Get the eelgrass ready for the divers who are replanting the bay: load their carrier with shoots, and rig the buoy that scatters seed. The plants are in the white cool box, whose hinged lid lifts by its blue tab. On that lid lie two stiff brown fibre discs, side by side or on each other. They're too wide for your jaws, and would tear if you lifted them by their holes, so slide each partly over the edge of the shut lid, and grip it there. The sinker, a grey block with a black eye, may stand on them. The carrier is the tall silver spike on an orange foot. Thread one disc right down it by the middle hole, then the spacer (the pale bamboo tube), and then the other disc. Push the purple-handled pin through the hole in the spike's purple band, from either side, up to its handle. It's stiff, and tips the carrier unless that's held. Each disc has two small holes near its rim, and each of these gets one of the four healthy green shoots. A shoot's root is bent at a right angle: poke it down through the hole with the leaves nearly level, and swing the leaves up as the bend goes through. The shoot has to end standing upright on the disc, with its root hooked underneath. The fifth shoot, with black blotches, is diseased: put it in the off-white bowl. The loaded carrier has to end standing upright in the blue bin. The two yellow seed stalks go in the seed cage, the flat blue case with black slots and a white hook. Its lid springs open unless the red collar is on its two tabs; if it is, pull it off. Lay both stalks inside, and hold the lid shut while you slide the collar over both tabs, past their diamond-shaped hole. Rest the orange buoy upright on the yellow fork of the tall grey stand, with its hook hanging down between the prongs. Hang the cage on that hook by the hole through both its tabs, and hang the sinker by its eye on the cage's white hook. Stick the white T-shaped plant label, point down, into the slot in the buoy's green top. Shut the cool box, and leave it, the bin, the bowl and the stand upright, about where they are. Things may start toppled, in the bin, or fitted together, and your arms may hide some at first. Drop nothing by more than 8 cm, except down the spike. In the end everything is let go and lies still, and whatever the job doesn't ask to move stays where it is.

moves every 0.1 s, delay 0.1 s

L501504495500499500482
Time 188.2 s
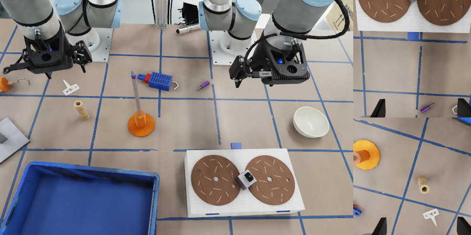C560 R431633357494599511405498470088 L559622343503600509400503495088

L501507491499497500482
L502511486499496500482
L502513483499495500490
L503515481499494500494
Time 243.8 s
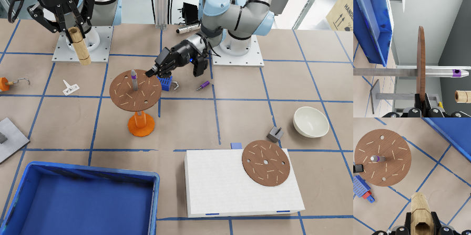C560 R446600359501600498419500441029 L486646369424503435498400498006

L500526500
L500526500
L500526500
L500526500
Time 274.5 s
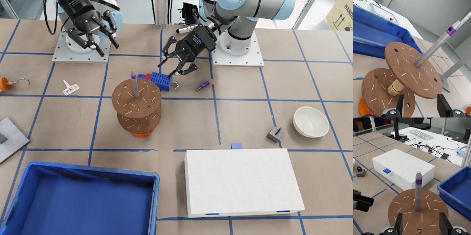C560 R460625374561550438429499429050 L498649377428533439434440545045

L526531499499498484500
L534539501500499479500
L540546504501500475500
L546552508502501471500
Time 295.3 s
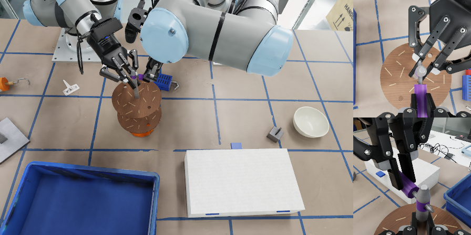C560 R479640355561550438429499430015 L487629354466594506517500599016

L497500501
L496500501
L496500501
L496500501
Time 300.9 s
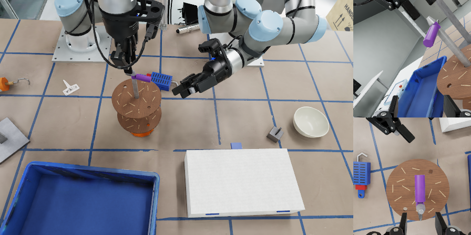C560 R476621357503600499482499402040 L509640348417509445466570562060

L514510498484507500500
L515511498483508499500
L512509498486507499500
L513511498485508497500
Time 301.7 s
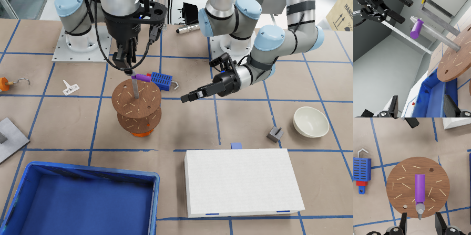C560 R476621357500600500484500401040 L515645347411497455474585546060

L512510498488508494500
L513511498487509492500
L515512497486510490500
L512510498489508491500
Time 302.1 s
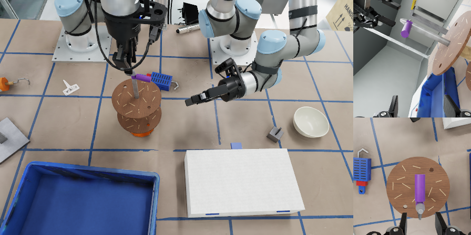C560 R476621357500600500483500401040 L518647346407497462482591537060

L514511497488509489500
L515512496487510487500
L512510497490508489500
L514512496489509486500
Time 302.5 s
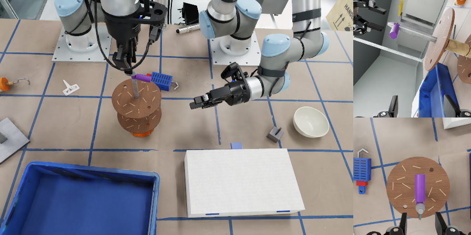C560 R476621357500600500483500401040 L521650346405502470493596529060

L515513496488509484500
L513511497491508487500
L514512496490508485500
L516512496489509483500
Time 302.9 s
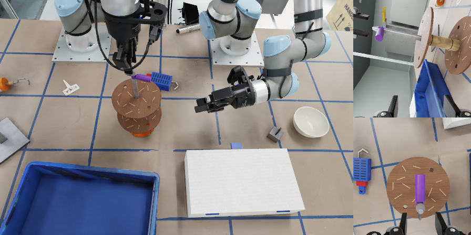C560 R476621357500600500483500401040 L525652345403510476506598520060

L513510496491507486500
L514511496490507483500
L516512496489507481500
L513510496491505484500
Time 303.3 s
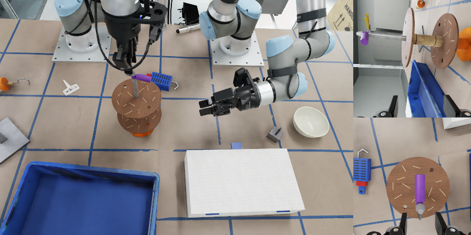C560 R476621357500600500483500401040 L528655344404521482519598511060

L515511496490505481500
L516512495490505479500
L513509496492504483500
L514510496491504481500
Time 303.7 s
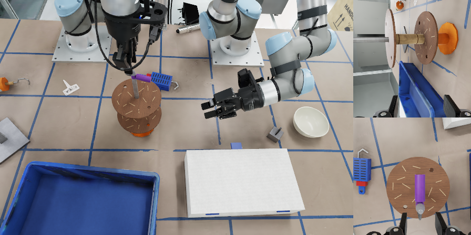C560 R476621357500600500483500401040 L531658344407534484534594502060

L515511495490504479500
L512509496491503483500
L514510496490502480500
L515512496489502479500
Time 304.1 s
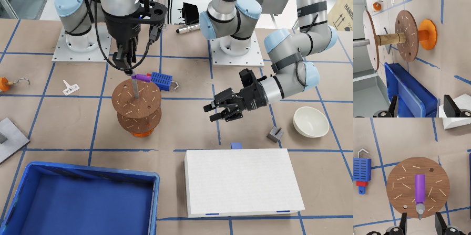C560 R476621357500600500483500401040 L535661343413547483548587493060

L512509497491501483500
L514510496490500480500
L515511496489500479500
L512509496491500483500
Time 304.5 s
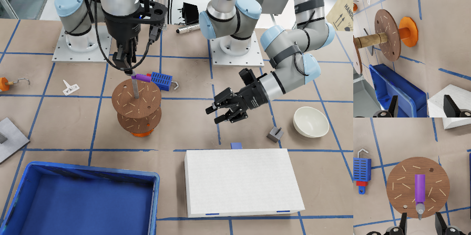C560 R476621357500600500484500401040 L538663342421558480561578486060

L514510496489499481500
L515511495488498479500
L512509496490498483500
L514510496488496481500
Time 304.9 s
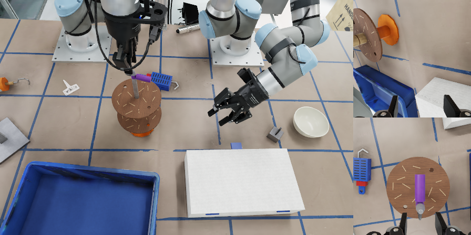C560 R476621357500600500484500401040 L542666341432568473573565480060

L515511496486495480500
L512508496488496484500
L514509496486494483500
L515510495485493482500
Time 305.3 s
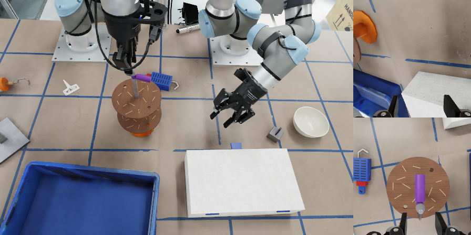C560 R476621357500600500484500401040 L545668340444575464583551476060

L512508496488495486500
L514509496486493485500
L515510496484492484500
L512508497487493488500
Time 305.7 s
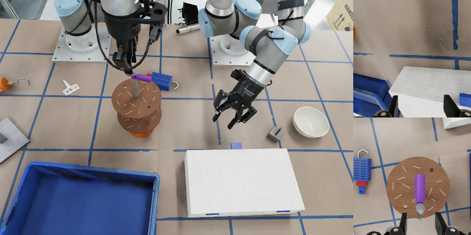C560 R476621357500600500484500401040 L549671339456576452590536476060

L514509496484492487500
L514509496483491487500
L512508496486493490500
L512508497485492490500
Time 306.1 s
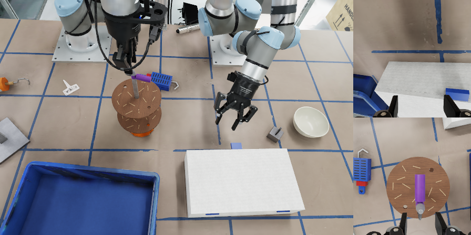C560 R476621357500600500484500401040 L552673338468573440595523478060

L512508497484491491500
L511508497484491491500
L511507497484491492500
L511507497484492493500
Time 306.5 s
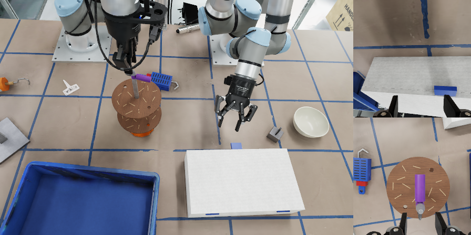C560 R476621357500600500484500401040 L556675337479567429598513483060

L510506497485492494500
L509506498486493495500
L508506498488493496500
L507506498489494497500
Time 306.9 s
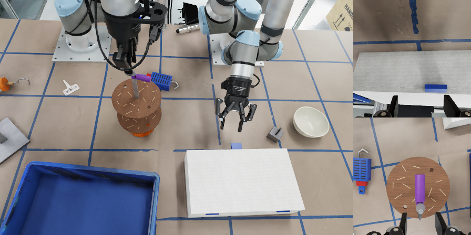C560 R476621357500600500484500401040 L558676336487558420599506489060

L507505499490494497500
L506505499490495498500
L505504499491495498500
L505504499492496498500
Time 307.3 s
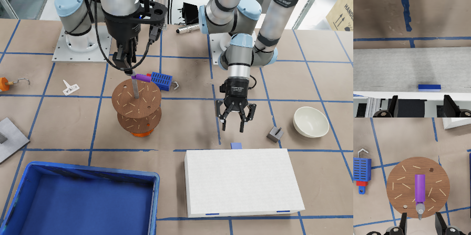C560 R476621357500600500484500401040 L560677336493551414600503493060

L504504499493496498500
L503504498494497499500
L503503498494497499500
L502503498494497499500
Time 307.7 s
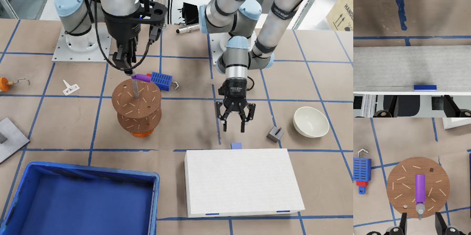C560 R476621357500600500484500401040 L562678336497545411600501497060

L502503498494498499500
L502503499495498500500
L502503499495498500500
L503503499495498500500
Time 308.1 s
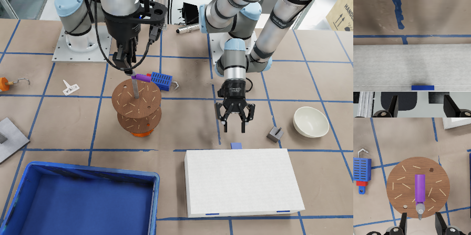C560 R476621357500600500484500401040 L562679335499541409600500499060

L503503498495497500500
L503503498495497499500
L502503498495497499500
L502503499495497499500
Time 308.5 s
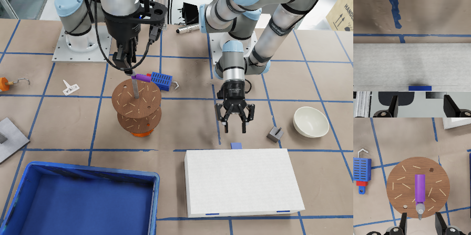C560 R476621357500600500484500401040 L563679335501537407600500501060

L501502499496498500500
L501502499497499500500
hold
hold
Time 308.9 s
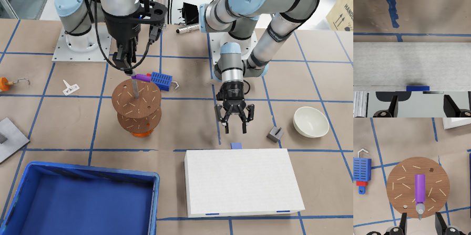C560 R476621357500600500484500401040 L564679335503534406600500504060

hold
hold
hold
hold
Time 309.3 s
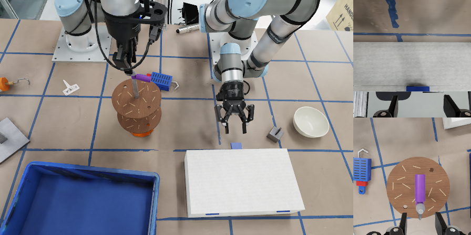C560 R476621357500600500484500401040 L564680335503533406600500504060

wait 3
R500506500
R500512500
R500514500
R500518500 L500501495
R499519500 L500503489
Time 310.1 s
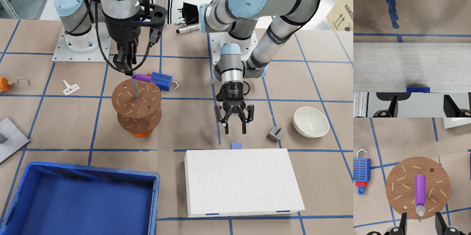C560 R476623357500600500484500401040 L564680335503533406600500503060

R499519500 L500504486
R499520500 L500506482
R499520500 L500508480
R499519500 L500508480
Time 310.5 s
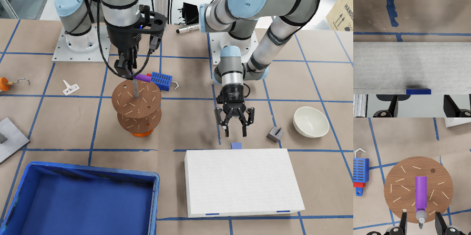C560 R476628357500600500483500401040 L564681332503533406600500503060

R499517500 L500507482
R500515500 L500506484
R500514500 L500506486
R500513500 L500505487
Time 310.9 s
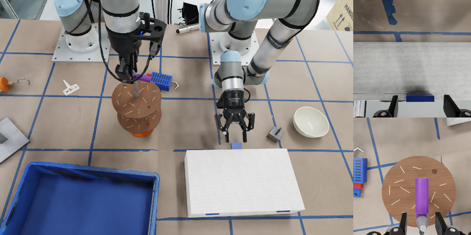C560 R476632357500600500483500401040 L564682327503533406600500503060

R500510500 L500504490
R500507500 L500503493
R500505500500499500460 L500502496500500500460
R500503500500499500460 L500501498500500500460
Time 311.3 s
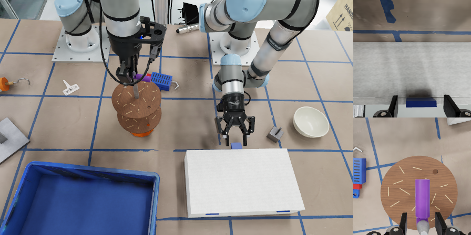C560 R476634357500600500483500401040 L564683325503533406600500503060

R500502500500499500460 L500501499500500500460
hold
R500501500500500500468 L499501500500500500460
R500500500500500500482 L500501500500500500463
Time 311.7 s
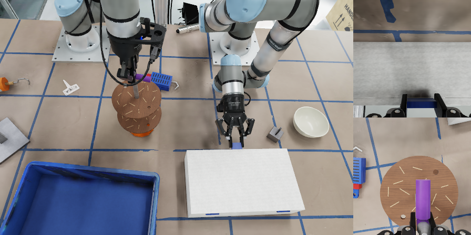C560 R476635357500600500484500401016 L564683324503533406600500503038

R500500500500500500486 L500501500500500500463
R500500500500500500485 L500501500500500500463
R500500500500500500485
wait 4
L500495500
L500489499502500500490
L500483498
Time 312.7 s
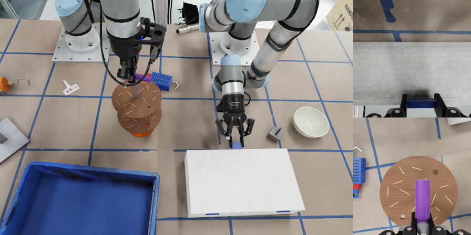C560 R476635357500600500484500401015 L564683324503533406600500503038

L500478498503500500490
L500475497
L500474497
L500474497502500500490
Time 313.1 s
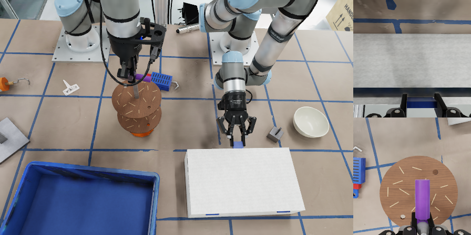C560 R476635357500600500484500401015 L564679324503536407600500503038

L500474496
L500474496502500500490
L500474495503500500490
L500475494
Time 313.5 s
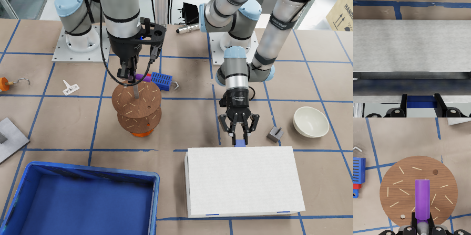C560 R476635357500600500484500401015 L564673323503537407600500503038

L500475494
L500475493502500500490
L500475492
L500475491502500500490
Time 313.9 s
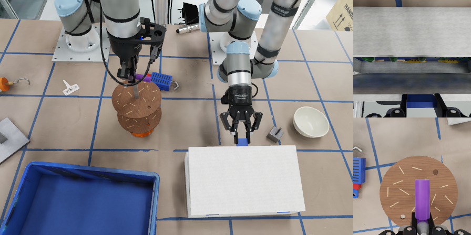C560 R476635357500600500484500401015 L564668321503539408600500503038

L500475490502500500490
L500475490503500500490
L500475489
L501476489
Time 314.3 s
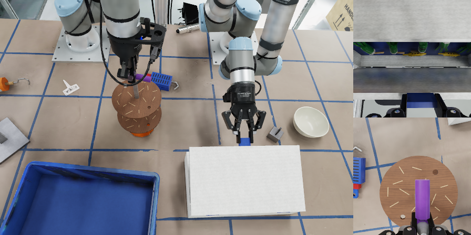C560 R476635357500600500484500401015 L564662319503541409600500503038

L501476488502500500490
L501477487
L501477487503500500490
L501477486
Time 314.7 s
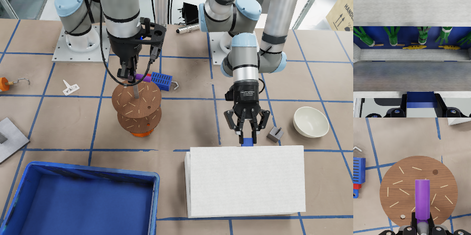C560 R476635357500600500484500401015 L564657316503543410600500503038

L501478486
L501478485503500500490
L501479485
L501479484
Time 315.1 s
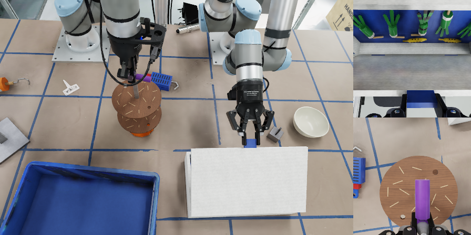C560 R476635357500600500484500401015 L564652313503545411600500503038

L501480484502500500490
L501481483503500500490
L501481483
L501482482
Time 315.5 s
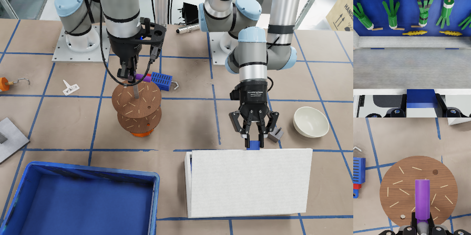C560 R476635357500600500484500401015 L565647309503547412600500503038

L501483482503500500490
L501483482
L501484481
L501484481503500500490
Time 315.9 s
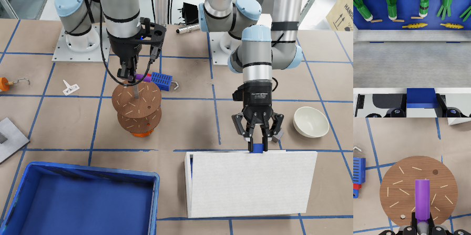C560 R476635357500600500484500401015 L565643305503549413600500503038

L501485481
L501486480503500500490
L501486480
L501487479503500500490
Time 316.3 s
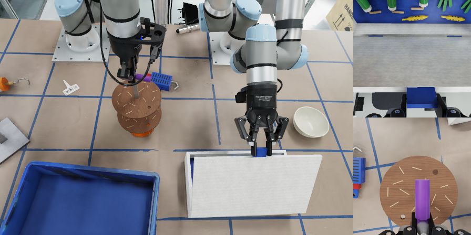C560 R476635357500600500484500401015 L565640300503551414600500503038

L501487479
L501488478503500500490
L501489478
L501489478503500500490
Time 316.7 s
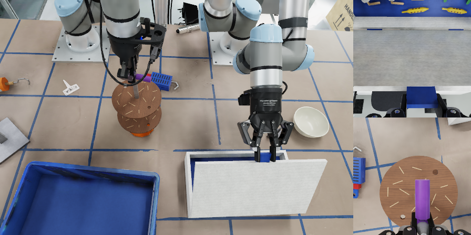C560 R476635357500600500484500401015 L565637295503553415600500503038

L501490477
L501491477503500500490
L501492477
L501493477503500500490
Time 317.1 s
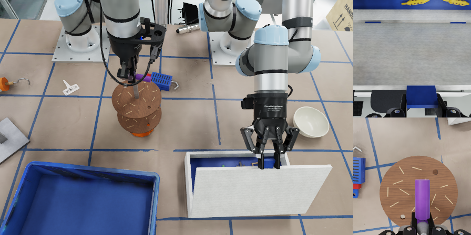C560 R476635357500600500484500401015 L565634290503554416600500503038

L501493477
L501494476503499500490
L501495476503499500490
L501496476503500500490
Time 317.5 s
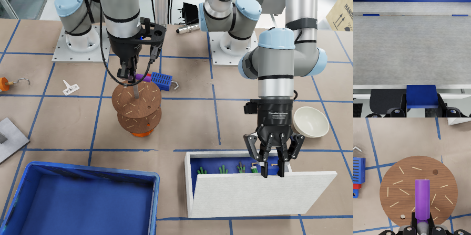C560 R476635357500600500484500401015 L565632284503556417600500503038

L501497476503500500490
L501498476503500500490
L501498476503500500490
L501499476503500500490
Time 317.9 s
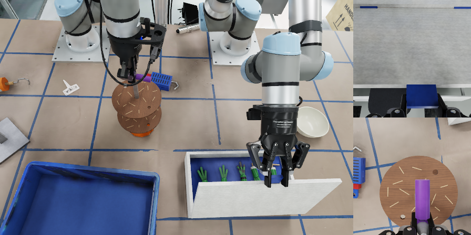C560 R476635357500600500484500401015 L566631278503558419600500503038

L501500476503500500490
L501501476503500500490
L501502475503500500490
L501503475503500500490
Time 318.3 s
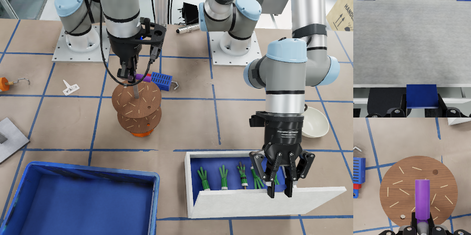C560 R476635357500600500484500401015 L566630273503560420600500503038

L501503475503500500490
L501504476503500500490
L501505476503500500490
L501506476504500500490
